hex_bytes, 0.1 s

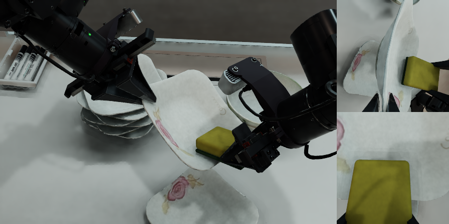R 100 430 322, -53 83 21, 67 25 70, 47. L -33 391 388, 67 74 -1, 73 -67 -13, 9. Camera 609, 0 74 68, 100 0 0

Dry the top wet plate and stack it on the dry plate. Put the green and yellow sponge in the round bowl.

7C37FF7B4800800800F907FE7FD806800800800FFF
